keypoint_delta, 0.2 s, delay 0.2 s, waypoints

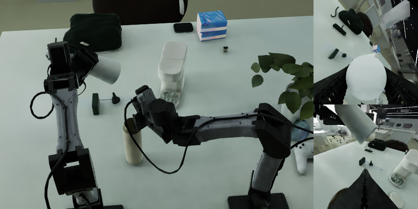R -72 869 780, -58 21 78, 79 -5 61, 0. L -222 768 870, 24 43 87, 60 -77 22, 68. Camera 1123, 0 75 67, 100 0 0

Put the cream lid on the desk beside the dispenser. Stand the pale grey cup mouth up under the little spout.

R503474504493498496500498501 L511512528510521488541519473
